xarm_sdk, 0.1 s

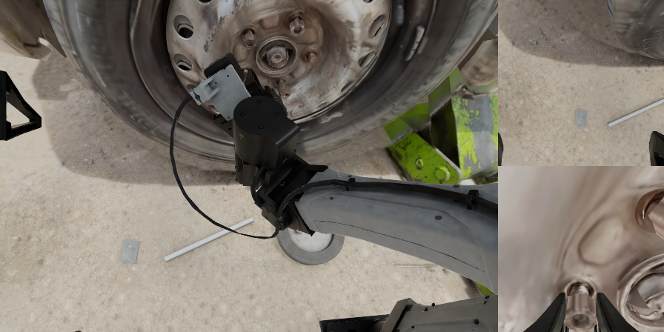R 409 -27 387, 100 0 -1, 1 -81 58, 21. L 275 289 454, 48 -2 -88, -2 -100 1, 98. Camera 55 7 699, 50 -7 -86, -8 -100 4
right.set_servo_cartesian([409.1, -27.3, 386.8, 91.1, -54.3, 89.2])
right.set_gripper_position(181)
left.set_servo_cartesian([275.3, 288.7, 454.5, 179.2, -28.5, -1.0])
left.set_gripper_position(850)

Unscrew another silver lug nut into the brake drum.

right.set_servo_cartesian([405.4, -26.8, 386.8, 90.7, -23.4, 89.6])
right.set_gripper_position(0)
left.set_servo_cartesian([275.2, 288.7, 454.6, 179.2, -28.5, -1.0])
